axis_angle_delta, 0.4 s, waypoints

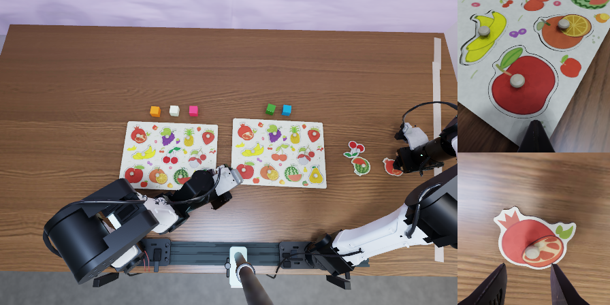R 255 -522 42, 0 -3 -100, 15 -99 3, 31. L 204 -21 18, 42 -70 -58, -86 -51 0, 0. Camera 60 0 795, 29 -1 -96, 1 -100 1

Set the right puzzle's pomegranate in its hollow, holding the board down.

right position: -0.1 -0.2 -1.5; rotation: 0.97 0.09 0.22 1.4; gripper: 3.1
left position: -0.7 1.1 -1.7; rotation: 0.83 0.56 0.10 4.8
